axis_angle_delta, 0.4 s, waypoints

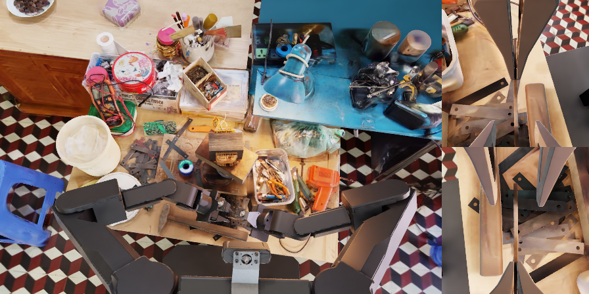R 223 -33 126, 14 52 -84, 97 -26 0, 2. L 241 28 135, -22 -75 -63, -96 28 0, 29. Camera 49 50 1267, 35 0 -93, 3 -100 1

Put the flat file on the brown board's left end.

right position: -0.2 0.1 0.2; rotation: 0.99 0.09 0.09 0.4; gripper: 0.0
left position: -0.1 0.0 -0.8; rotation: 0.82 0.32 0.48 0.8; gripper: 3.0
